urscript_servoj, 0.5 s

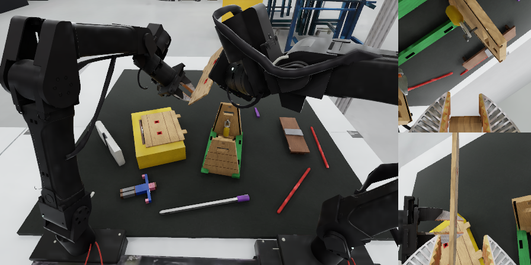R joints 61 68 65 -28 43 56, 270 -50 339, 90 20 -38, -3 -85 -52, 27. L joints -19 106 92 -48 39 -84, 382 41 212, 12 -70 -70, 79 -36 50, 19. Camera -208 -4 563, 76 3 -65, 4 -100 0
servoj([1.0625, 1.1942, 1.1423, -0.4802, 0.7449, 0.9749]) # right
rq_move(179) # right
servoj([-0.3387, 1.8558, 1.6073, -0.8421, 0.6755, -1.4736]) # left
rq_move(200) # left

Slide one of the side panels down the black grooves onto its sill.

servoj([1.0307, 1.2377, 1.1465, -0.3736, 0.7624, 0.9585]) # right
rq_move(177) # right
rq_move(255) # left
